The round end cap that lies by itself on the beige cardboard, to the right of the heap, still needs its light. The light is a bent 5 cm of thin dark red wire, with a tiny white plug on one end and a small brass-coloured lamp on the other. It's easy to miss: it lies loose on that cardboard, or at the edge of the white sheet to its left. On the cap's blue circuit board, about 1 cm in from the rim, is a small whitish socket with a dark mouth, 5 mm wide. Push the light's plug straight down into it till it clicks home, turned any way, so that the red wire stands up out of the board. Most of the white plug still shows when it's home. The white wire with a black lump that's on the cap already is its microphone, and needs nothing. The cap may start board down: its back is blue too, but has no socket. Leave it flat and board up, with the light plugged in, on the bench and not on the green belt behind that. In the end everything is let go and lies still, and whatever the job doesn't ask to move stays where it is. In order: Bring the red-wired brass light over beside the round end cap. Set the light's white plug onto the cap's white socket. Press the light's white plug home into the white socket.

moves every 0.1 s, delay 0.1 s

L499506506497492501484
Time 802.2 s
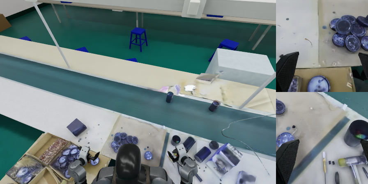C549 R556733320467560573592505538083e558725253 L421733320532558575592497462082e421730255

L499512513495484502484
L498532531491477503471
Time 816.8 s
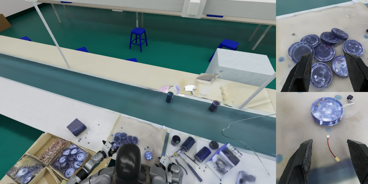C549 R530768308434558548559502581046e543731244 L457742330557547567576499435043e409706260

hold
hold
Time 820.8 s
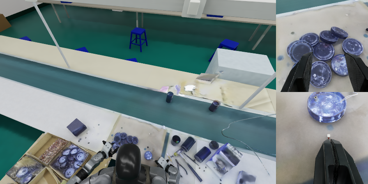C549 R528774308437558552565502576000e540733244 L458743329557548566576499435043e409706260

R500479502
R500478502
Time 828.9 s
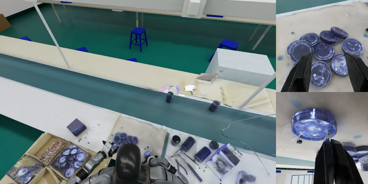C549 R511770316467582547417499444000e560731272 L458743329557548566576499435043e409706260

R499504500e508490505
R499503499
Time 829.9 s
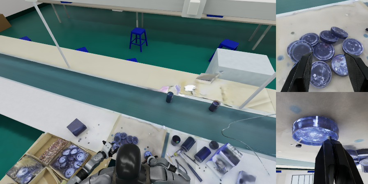C549 R511772316467582547417499444000e563728274 L458743329557548566576499435043e409706260

hold
R501500499500499500514
R501499499500499500508
R501498498500500500512
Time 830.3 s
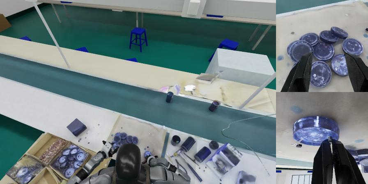C549 R511772316467582547417499444009e563727274 L458743329557548566576499435043e409706260

R500497497500500501506
R501496498500500500505e507489505
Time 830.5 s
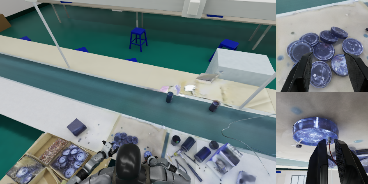C549 R511772316467582546418499443012e563727274 L458743329557548566576499435043e409706260

R501495500e508488507
R499496499
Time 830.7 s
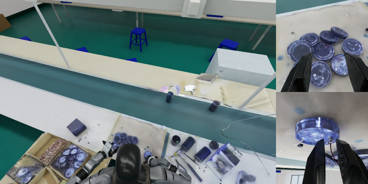C549 R512771316468582547418501443015e564725275 L458743329557548566576499435043e409706260

R497498497
R498499499
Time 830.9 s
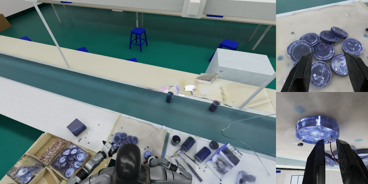C549 R512771315467582546418500443015e565724275 L458743329557548566576499435043e409706260

hold
hold
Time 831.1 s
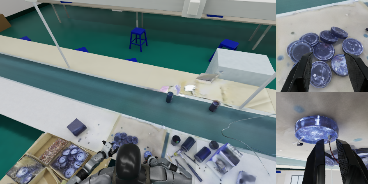C549 R512771315467582546418499443015e565724275 L458743329557548566576499435043e409706260

hold
hold
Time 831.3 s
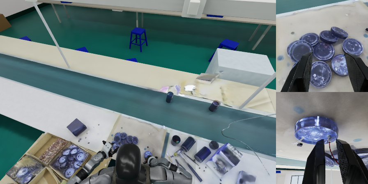C549 R512771315467582546418499443015e565724276 L458743329557548566576499435043e409706260

R497499503
R495500505
R495501504500500500496
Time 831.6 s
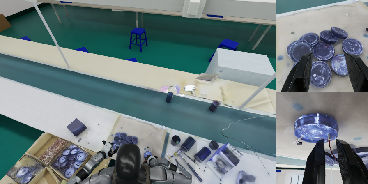C549 R510770317466581548418499443015e564725276 L458743329557548566576499435043e409706260

R497503502
R499502501
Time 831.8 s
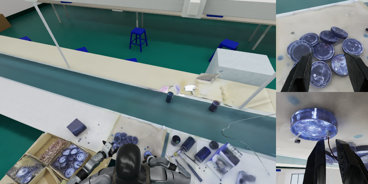C549 R510770317467581548418499443012e564726277 L458743329557548566576499435043e409706260

Re501498504
R501502499e502496503
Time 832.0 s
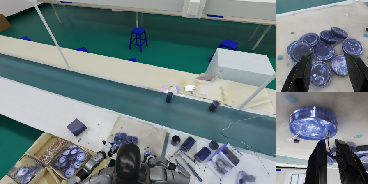C549 R509770317467582547418499443012e564726278 L458743329557548566576499435043e409706260

R501502499
hold
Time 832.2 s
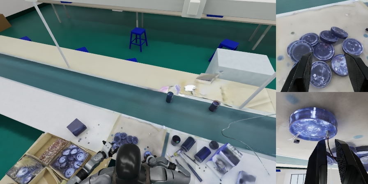C549 R509770317466582547418499443012e564726278 L458743329557548566576499435043e409706260

hold
hold
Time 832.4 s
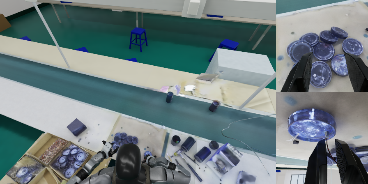C549 R509771317467582547418499443012e564726278 L458743329557548566576499435043e409706260

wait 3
R500500500499500500489
R500500500500500500489
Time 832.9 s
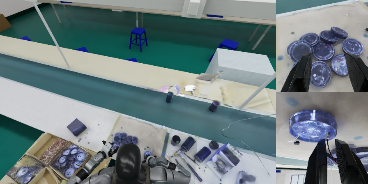C549 R510771317467582547418499443003e564726278 L458743329557548566576499435043e409706260

hold
hold
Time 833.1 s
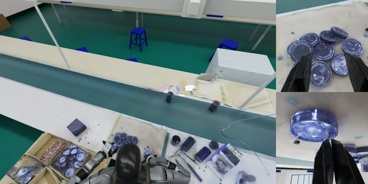C549 R510771317467582547417499444001e564726279 L458743329557548566576499435043e409706260

hold
hold
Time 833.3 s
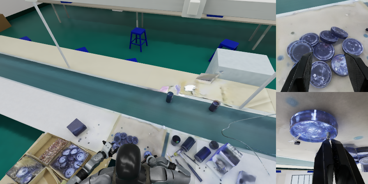C549 R510771317467582547417499444001e564726278 L458743329557548566576499435043e409706260

hold
R500501500
R500502500
R500503500
R500503500
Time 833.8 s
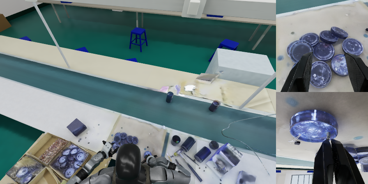C549 R510771317467582547418499443001e564726278 L458743329557548566576499435043e409706260

R501504500e502496503
R501504499e502496504
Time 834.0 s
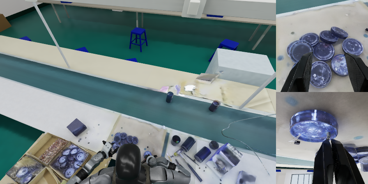C549 R509771317467581548418499443001e564725279 L458743329557548566576499435043e409706260

R501504499
R501504499
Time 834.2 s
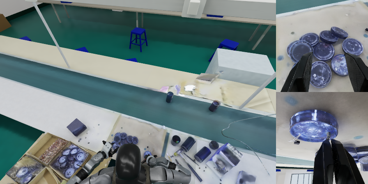C549 R509771317466581548418499443001e564725279 L458743329557548566576499435043e409706260

R502504499
R502504498
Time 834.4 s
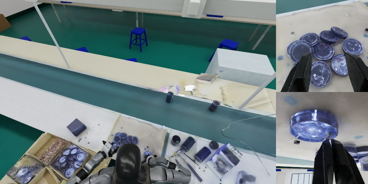C549 R509771317466581548418499443001e564725279 L458743329557548566576499435043e409706260

R502504498
R502503498
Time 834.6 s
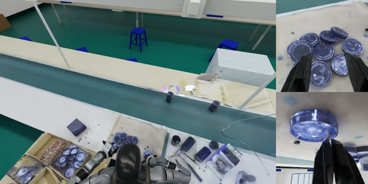C549 R509771317466581548417499444001e564725279 L458743329557548566576499435043e409706260

R502503498
R502503498
R502503499
R502503499
R502503499
R502503500
R502502499
R501501499
R501501499499500500514
R502501500499500499509
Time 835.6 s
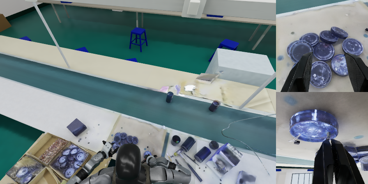C549 R509771317466581548418499443003e565725279 L458743329557548566576499435043e409706260

R501500500499500500505
R499498501
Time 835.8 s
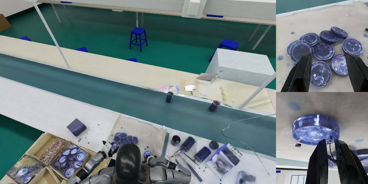C549 R510772317467582546418499443010e565724279 L458743329557548566576499435043e409706260

R499498502
R499498502
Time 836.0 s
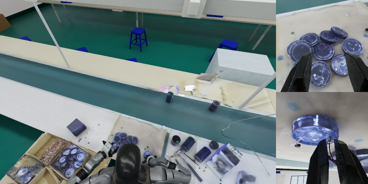C549 R510772317467582546418499443009e565724279 L458743329557548566576499435043e409706260

R499498502
R501496500
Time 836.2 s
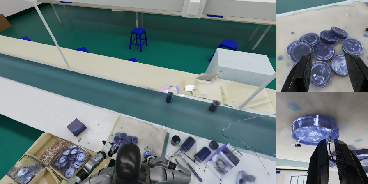C549 R510772317467582546418499443009e565724279 L458743329557548566576499435043e409706260

R502495497
R505487492501500500506
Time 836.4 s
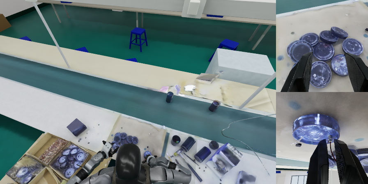C549 R511771317468582547417499444009e565723279 L458743329557548566576499435043e409706260

R506481489501500501506
R503485492500500501524
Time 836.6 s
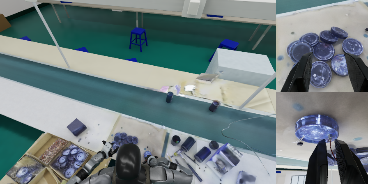C549 R513769314468583546418500443014e567720278 L458743329557548566576499435043e409706260

R499492497500500502521
R493495498500499503512
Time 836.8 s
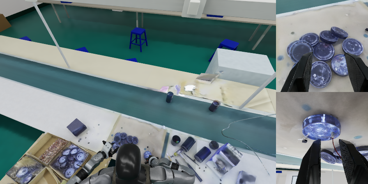C549 R513767314468583546417499444033e568717278 L458743329557548566576499435043e409706260

R496497498
R496497498
